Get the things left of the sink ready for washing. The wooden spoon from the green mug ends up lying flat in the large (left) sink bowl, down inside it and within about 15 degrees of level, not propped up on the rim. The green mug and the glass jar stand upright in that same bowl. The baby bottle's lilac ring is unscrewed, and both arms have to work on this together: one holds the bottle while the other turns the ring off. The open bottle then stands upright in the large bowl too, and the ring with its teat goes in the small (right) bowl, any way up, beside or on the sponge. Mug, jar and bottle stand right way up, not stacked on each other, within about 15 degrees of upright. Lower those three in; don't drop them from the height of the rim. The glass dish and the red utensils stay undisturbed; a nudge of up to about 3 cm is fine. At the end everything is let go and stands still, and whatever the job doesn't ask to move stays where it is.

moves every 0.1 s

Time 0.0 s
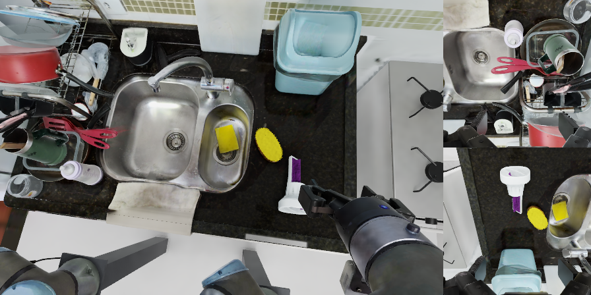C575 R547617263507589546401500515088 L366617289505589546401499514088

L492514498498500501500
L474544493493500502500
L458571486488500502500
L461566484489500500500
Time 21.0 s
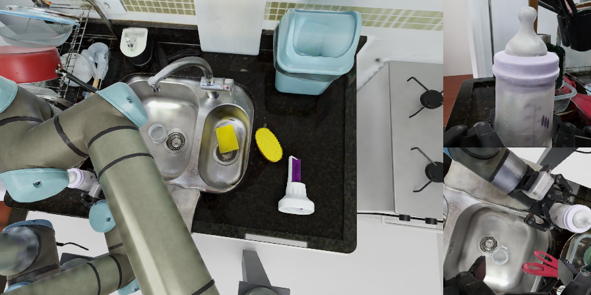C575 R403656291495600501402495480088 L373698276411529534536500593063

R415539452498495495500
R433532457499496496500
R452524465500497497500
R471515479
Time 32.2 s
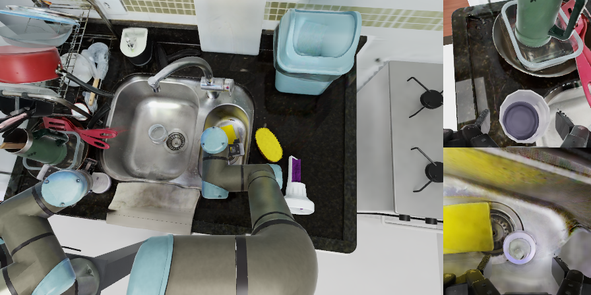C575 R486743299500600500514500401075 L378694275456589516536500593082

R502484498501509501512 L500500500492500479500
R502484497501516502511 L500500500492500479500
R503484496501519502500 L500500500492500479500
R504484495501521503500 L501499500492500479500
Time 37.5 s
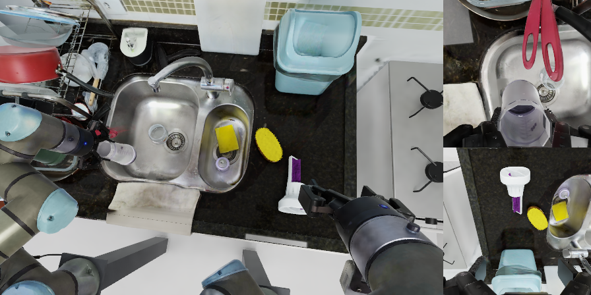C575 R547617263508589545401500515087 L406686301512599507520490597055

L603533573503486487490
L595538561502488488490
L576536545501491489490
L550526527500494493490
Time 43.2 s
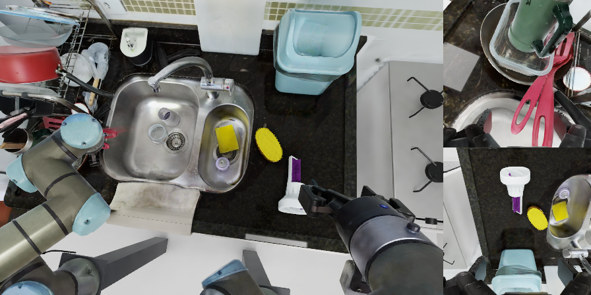C575 R547617263507589545401500515087 L383690303454588514481475595078

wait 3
L498502498499500501500
L492505494498498504500
L484509488497496509500
L475513483496494515500
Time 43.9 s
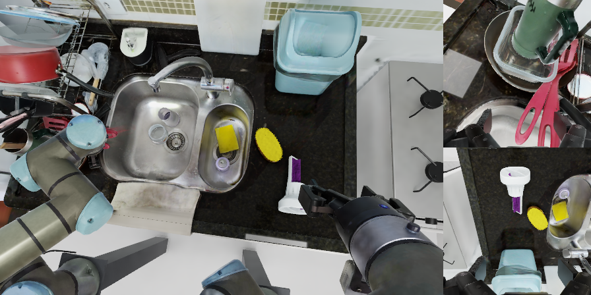C575 R547617263507589545401500515087 L380692301448585510480476595078

L468513478495493519500
L461511475495492524500
L457506473495493527500
L455501473496495531500
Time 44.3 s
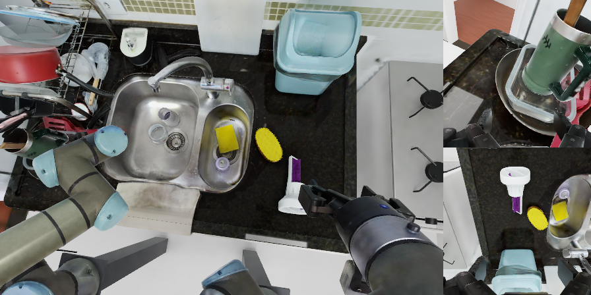C575 R547617263507589545401500515087 L366695292424565500479475595078

L455493475496497533500
L457485479497500535500
L462478485498503535500
L468473491499507534500
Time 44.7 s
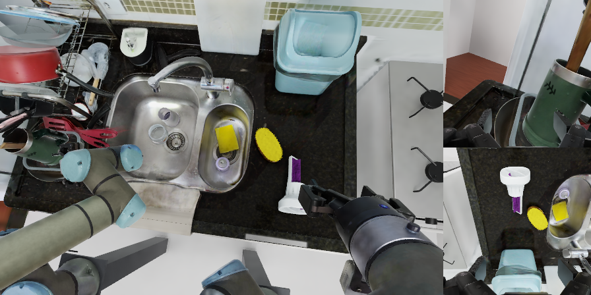C575 R547617263507589545401500515087 L351690284404527499491472596078

L475470497499510533500
L482468503498512531500
L490469509497514528500
L496472513496515525500
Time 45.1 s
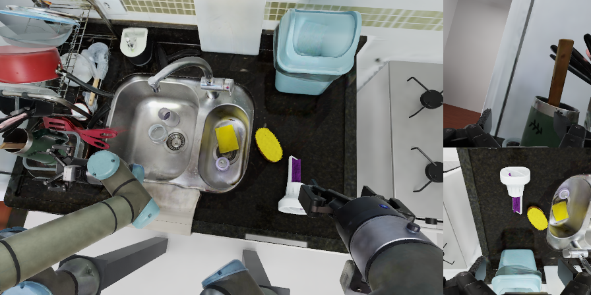C575 R547617263507589545401500515087 L344678286402489514516476596078

L501476515496516522500
L504480516495515518500
L507485515495513515500
L507489514495511511500
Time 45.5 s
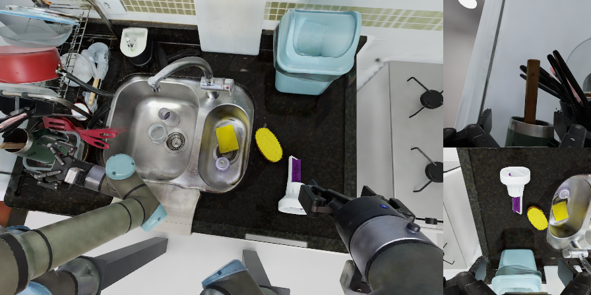C575 R547617263507589545401500515087 L346671291410469532537487592078

L507493511497508508500
L504496507498505504500
L502499503499502502500
hold
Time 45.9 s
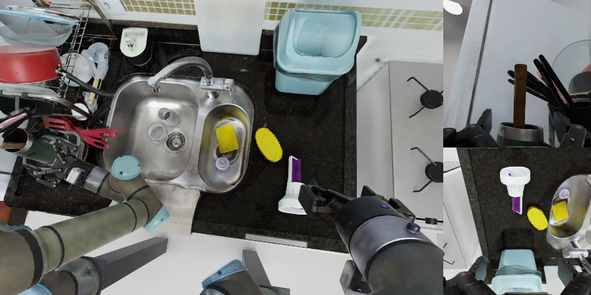C575 R547617263507589545401500515087 L347670294414465538543492590078

hold
hold
hold
L495498501500501501464
L490496503499502502464
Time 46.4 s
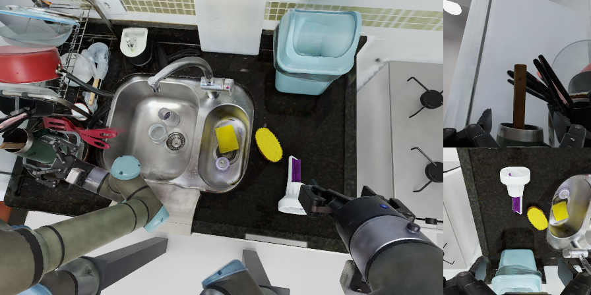C575 R547617263507589545401500515087 L347670294415465539544492590078

L486495505499503503464
L486496506499503503479
L486496506500502502495
L486495506
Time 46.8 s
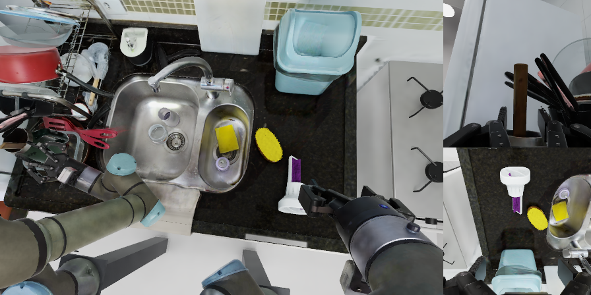C575 R547617263507589545401500515087 L342668296417463542547495588042

L486494506
L487494506
L490496505
L493497504
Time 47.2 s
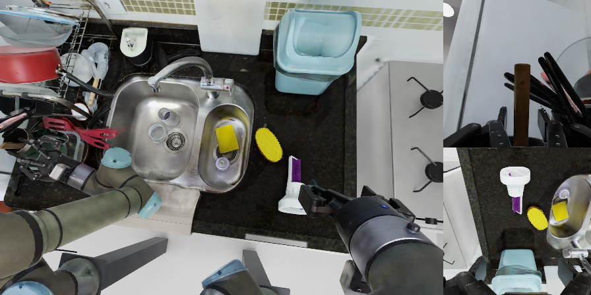C575 R547617263507589545401500515087 L337666298417463542547495588042

L497499502500500500460
L498499501500500500460
L500500500500500500460
L500500500500500500474
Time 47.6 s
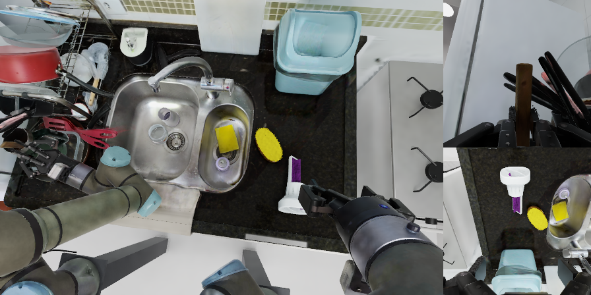C575 R547617263507589545401500515087 L337666298418463542547495588019

L500500500500500500481
L500500500500500500481
L497496498500501498481
L495492496501502495490
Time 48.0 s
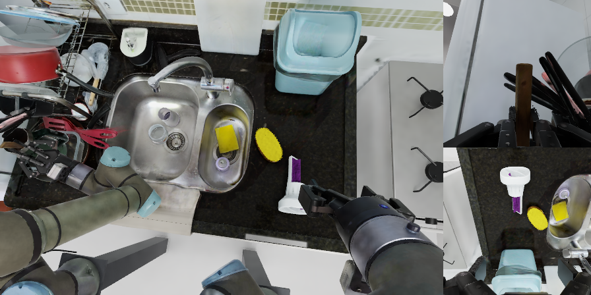C575 R547617263507589545401500515087 L337665298417463542548495588019

L493488495502502493490
L493488495502502493490
L493488495502502494490
L494488494502503494490
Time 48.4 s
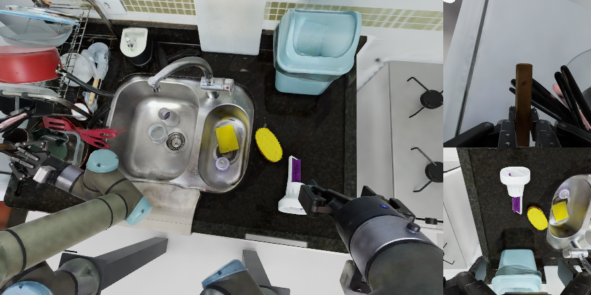C575 R547617263508589545401500515087 L334661296416469544549489586019

L497487494502502496490
L499486494502501498490
L503486495502500501490
L504486495502500502490
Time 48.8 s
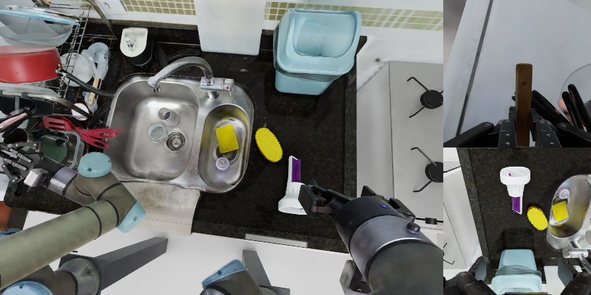C575 R547617263508589545401500515087 L334656294416470545550485585019

L506486495502500503490
L506486494502500503490
L504491496
L501496498
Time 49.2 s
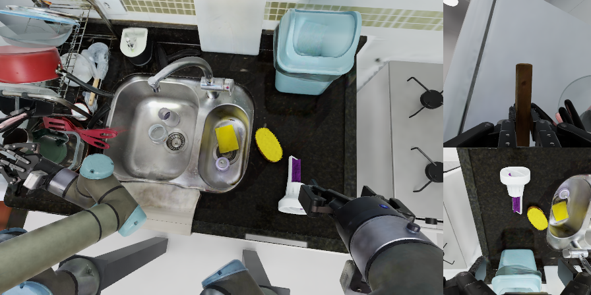C575 R547617263508589545401500515087 L336652292417466544551485585019

hold
hold
L501496499
L502486495502501498490
L504472490504502497490
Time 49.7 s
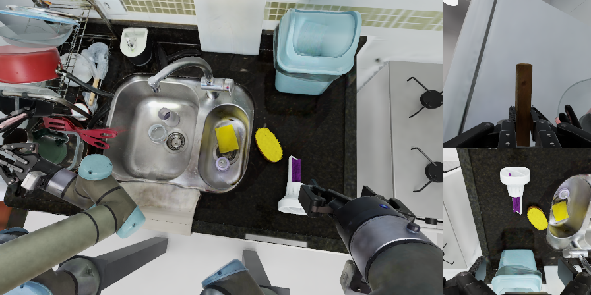C575 R547617263508589545401500515087 L336649291417467544551483584019

L503460484506503496490
L501454479506504495490
L496453475506504494490
L490455472506504493490
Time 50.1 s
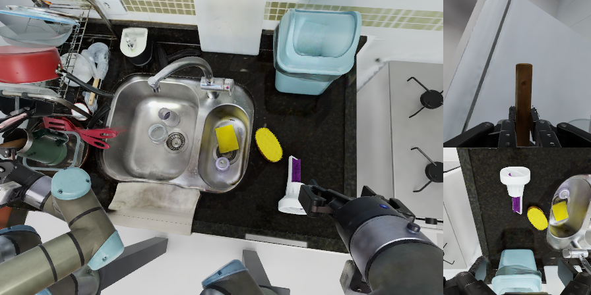C575 R547617263508589545401500515087 L336633284417469546554474580019

L485461472506504493490
L482469474506504492490
L482477478505503493490
L483485483503502494490
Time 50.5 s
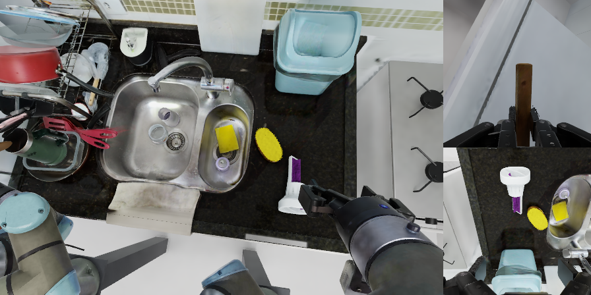C575 R547617263508589545401500515087 L330622275416473548554463575019

L488492489501502497490
L494497495
L499499499
hold
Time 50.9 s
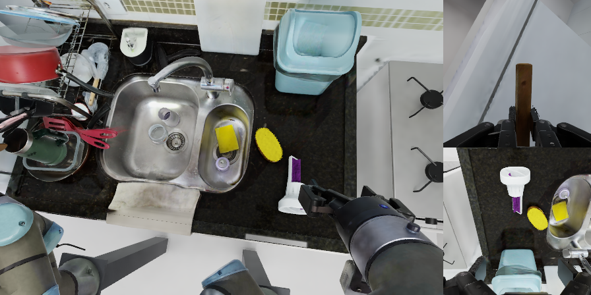C575 R547617263508589545401500515087 L328621273416475549555462574019

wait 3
L500500498501498498490
L501501495503495495490
L503503490505490490490
L506507486506485486490
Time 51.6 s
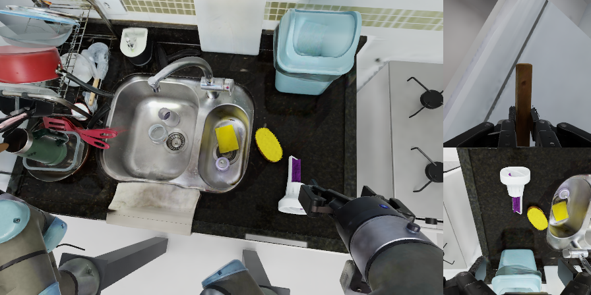C575 R547617263508589545401500515087 L328622271411480541546454577019

L511512483507481480490
L518518483507478476490
L528523485506477471490
L539527489505477468490
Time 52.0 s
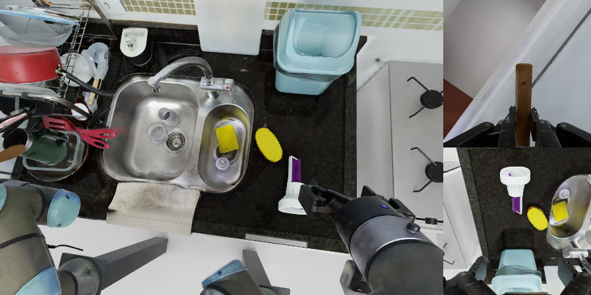C575 R547617263508589545401500515087 L336628265401508514507440579019

L550528495504478464490
L560527503504480463490
L567523511503483463490
L569517518503487465490
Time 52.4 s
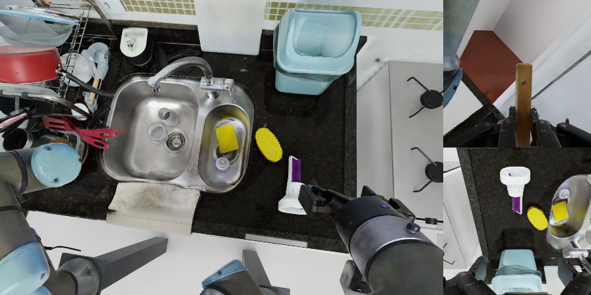C575 R547617263508589545401500515087 L354637266411546494465442573019

L566510522503490467490
L559504523503493472490
L547500520503496478490
L530499513502498487490
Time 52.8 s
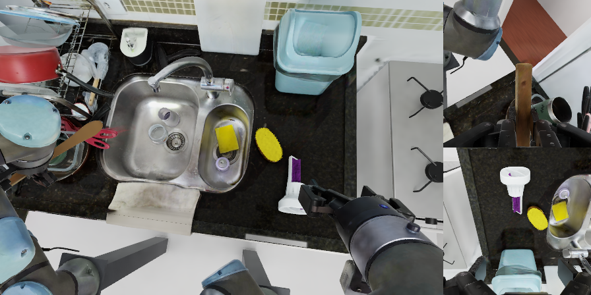C575 R547617263508589545401500515087 L377639275437577489438458566019

L513499506501499494490
L503500501
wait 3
L502502501
L506506504500499499490
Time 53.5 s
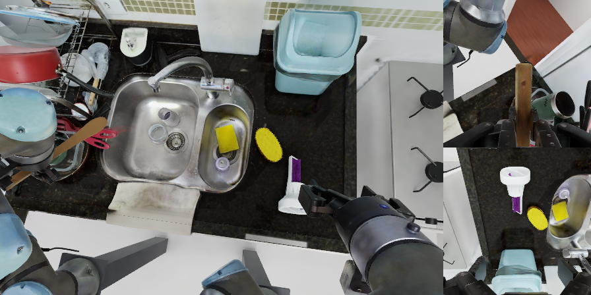C575 R547617263508589545401500515087 L380639276439579489436460565019

L512514508501498498490
L519522512502497496490
L525529515503496495490
L530536519503495494490
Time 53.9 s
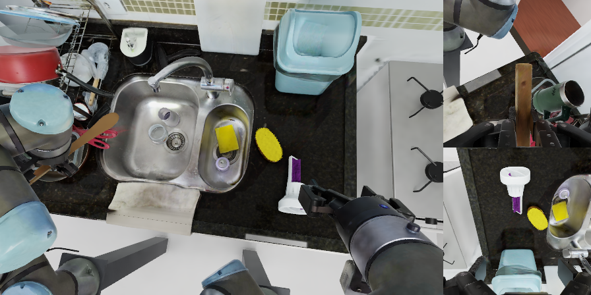C575 R547617263508589545401500515087 L387647280444582489432461562019

L534543522503494494490
L538549524503493492490
L540554525503492491490
L541559527504491490490
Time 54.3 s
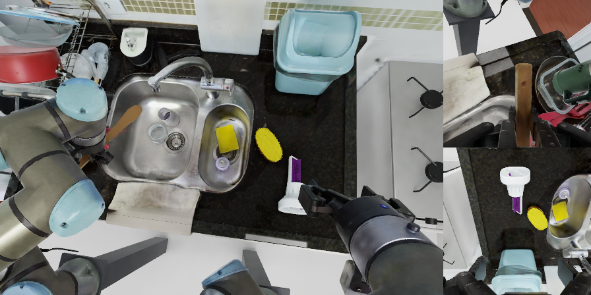C575 R547617263508589545401500515087 L401665289454588488423467554019

L542564527504491490490
L542567527504491490490
L541569526504491489490
L539570526504491489490
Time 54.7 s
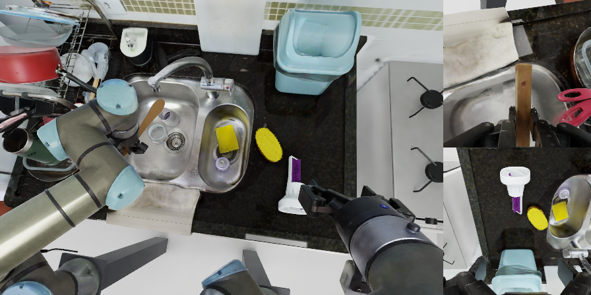C575 R547617263508589545401500515087 L416689299468594489413475543019

L536571524504491488490
L534571521504491488490
L530570518504491488490
L528568516504491488490
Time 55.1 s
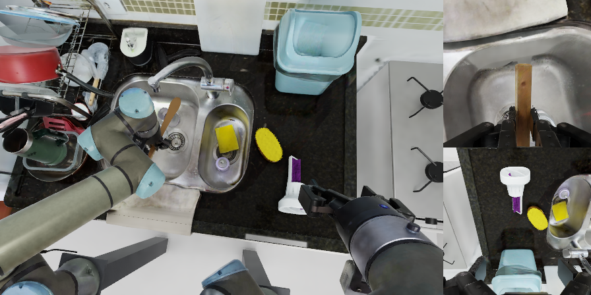C575 R547617263508589545401500515087 L429714307484598491406487532019

L524565514503491488490
L521562511503491488490
L517558508503492489490
L514554505503493489490
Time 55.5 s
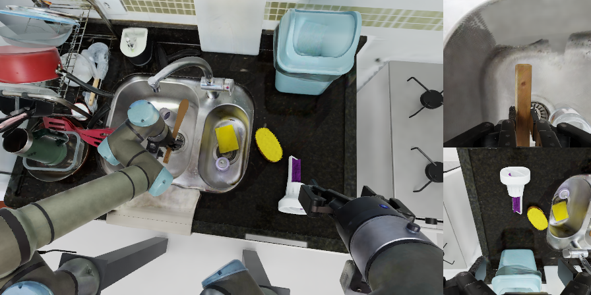C575 R547617263508589545401500515087 L437736312500600495402501521019

L511549503502494490490
L508544501502494490490
L506538500502494491490
L505533498502495492490
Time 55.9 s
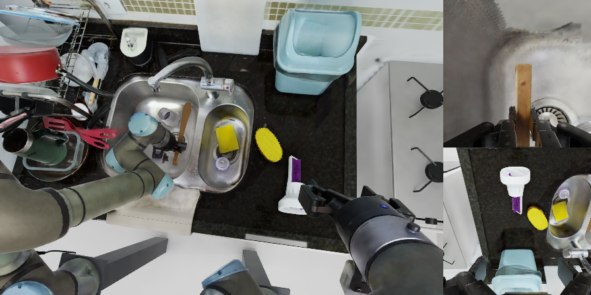C575 R547617263508589545401500515087 L440750312511599498402511515019

L504528497501496493490
L502524497501497494490
L500519497500497495490
L500514497500498497490
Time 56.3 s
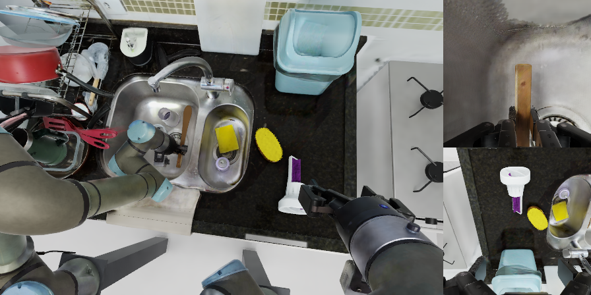C575 R547617263508589545401500515087 L441759312520598500403520511019

L500508498
L500504499
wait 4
L500504499
L500508500
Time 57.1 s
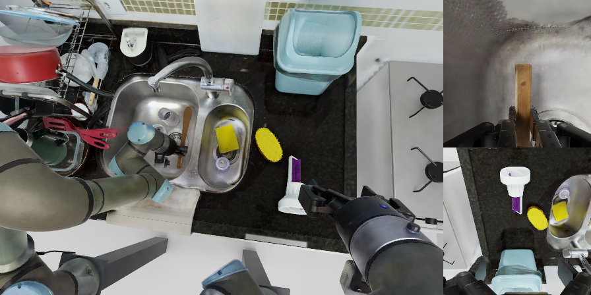C575 R547617263508589545401500515087 L441761311520598500403520510019

L500511500
L500510500
L500508500
L500505500
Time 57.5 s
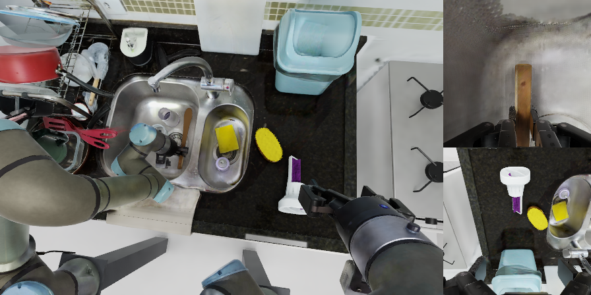C575 R547617263508589545401500515087 L441765311520598500403520510019

L500503500
L499502500
L500502500500500499517
L500501500500500499517
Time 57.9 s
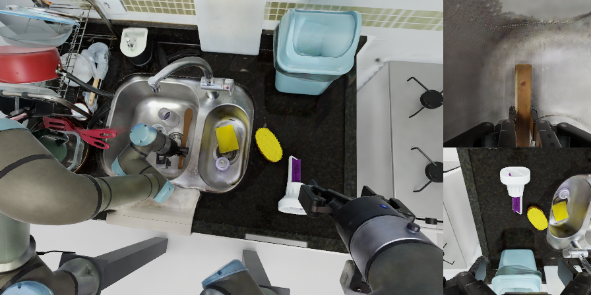C575 R547617263508589545401500515087 L441766311521598500403521510022

L500500500500500500517
L499500499500500501511
L498495500
L498490501
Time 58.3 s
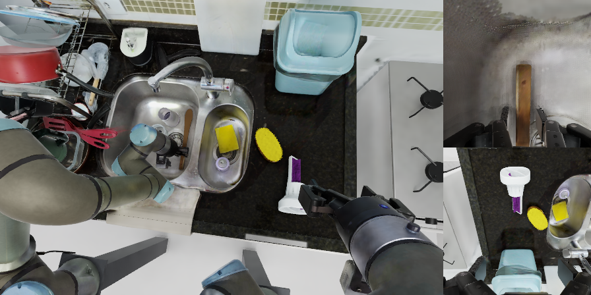C575 R547617263508589545401500515087 L441765311520598500403520510036

L497486500
L496487500
L497486500
L497487500
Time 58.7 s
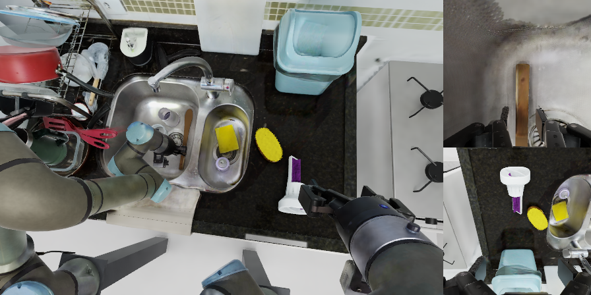C575 R547617263508589545401500515087 L440760311520598500403520510036

L497486500
L496487500
L498491500
L499496499
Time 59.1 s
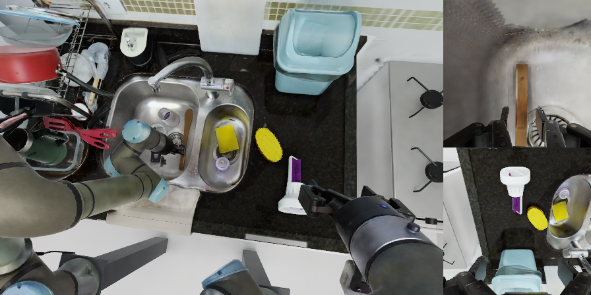C575 R547617263508589545401500515087 L439757311520598500403520510036

hold
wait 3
L499496501
L497487502501500499500
L494472505502501499500
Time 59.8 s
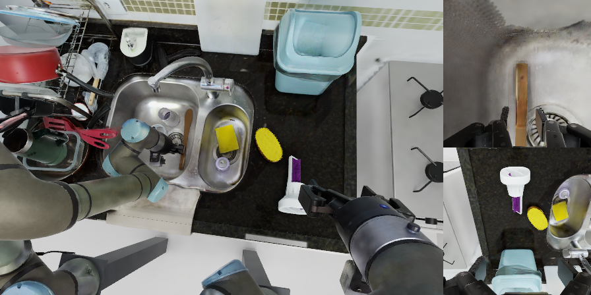C575 R547617263508589545401500515087 L438754311521598501403521510036

L490456506503502498500
L485443507504503498500
L479433505505502498500
L474425501505503498500
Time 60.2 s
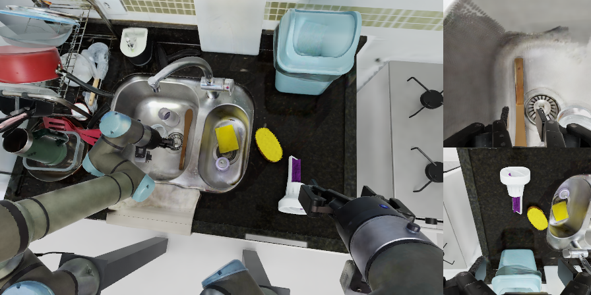C575 R547617263507589545401500515087 L433733313523597505404523514036

L469420497506503498500
L464418492506504498500
L459419486507503498500
L455422479507503499500
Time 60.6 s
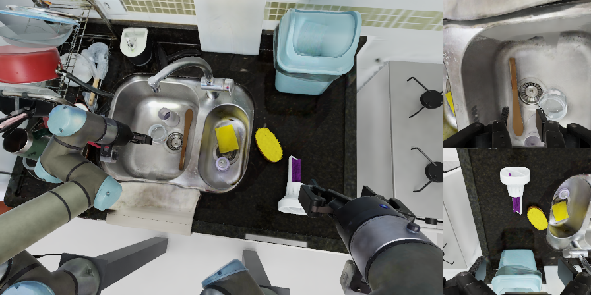C575 R547617263507589545401500515087 L420703310526596512405524520036

L453427473507503499500
L453434469507504499500
L453441466507503499500
L455450463507503500500
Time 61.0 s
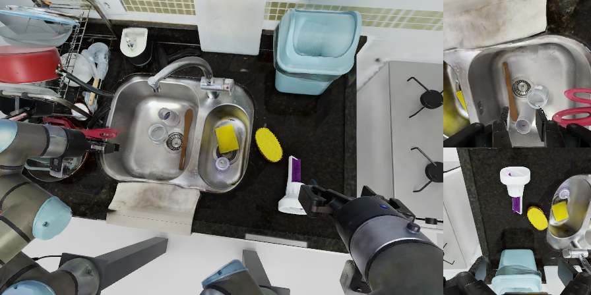C575 R547617263507589545401500515087 L403680298528594519406523526036

L458459463506503500500
L463468465506503500500
L468475468505502500500
L475482473504501500500
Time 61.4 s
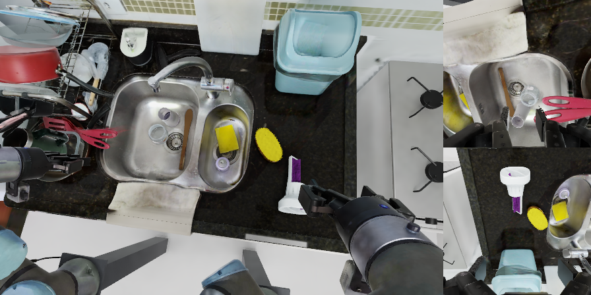C575 R547617263507589545401500515087 L390668286529593525407521531036

L481488480503501500500
L488494488
L495497494
L498500498
